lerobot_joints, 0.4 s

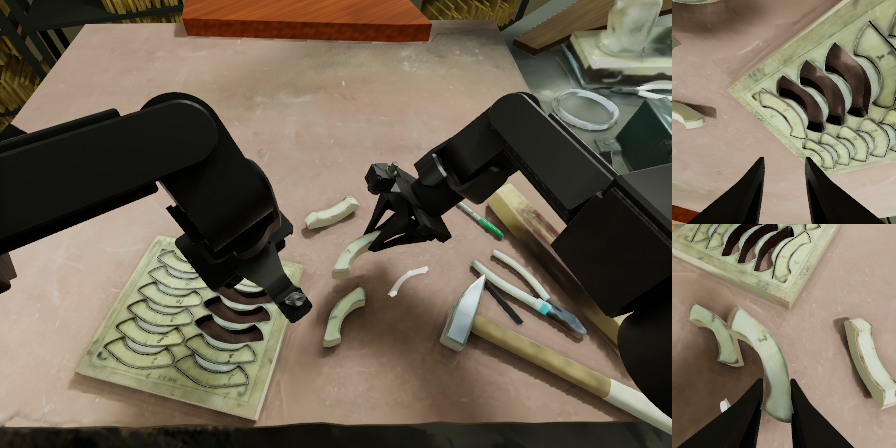R joints -86 15 87 -31 -42 88 2, 557 -65 66, -19 67 -72, 97 26 -1, 20. L joints 101 -19 -100 76 51 -80 -55, 503 102 108, 25 12 -96, -66 74 -8, 31. Camera 275 -7 500, 58 -1 -81, -1 -100 0
{"right_j1.pos": -86.1, "right_j2.pos": 14.6, "right_j3.pos": 86.9, "right_j4.pos": -30.6, "right_j5.pos": -41.9, "right_j6.pos": 88.1, "right_j7.pos": 1.8, "right_grip.pos": 20, "left_j1.pos": 101.3, "left_j2.pos": -19.2, "left_j3.pos": -99.8, "left_j4.pos": 75.5, "left_j5.pos": 51.2, "left_j6.pos": -79.7, "left_j7.pos": -54.8, "left_grip.pos": 31}

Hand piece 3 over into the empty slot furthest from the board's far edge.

{"right_j1.pos": -88.5, "right_j2.pos": 10.3, "right_j3.pos": 88.2, "right_j4.pos": -36.8, "right_j5.pos": -29.7, "right_j6.pos": 89.4, "right_j7.pos": -13.2, "right_grip.pos": 0, "left_j1.pos": 107.7, "left_j2.pos": -17.5, "left_j3.pos": -103.9, "left_j4.pos": 93.0, "left_j5.pos": -24.5, "left_j6.pos": -73.8, "left_j7.pos": 26.9, "left_grip.pos": 36}
